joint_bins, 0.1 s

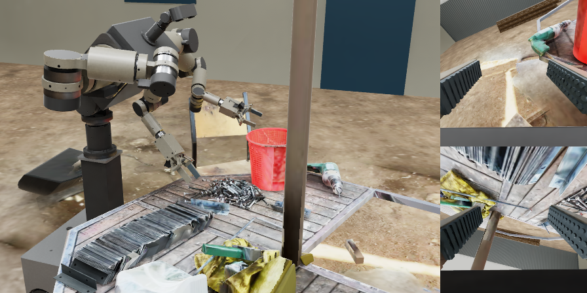R joints 37 114 125 100 -135 84 -39, 343 -225 158, 70 -13 -70, -4 97 -22, 76. L joints 35 31 -10 -117 58 69 -94, 370 464 172, 94 3 -34, -9 -94 -32, 76. Camera 966 -1674 852, -32 88 -34, 94 34 0

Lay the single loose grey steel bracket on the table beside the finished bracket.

127 128 128 128 128 128 128 255 128 128 128 128 128 128 128 255
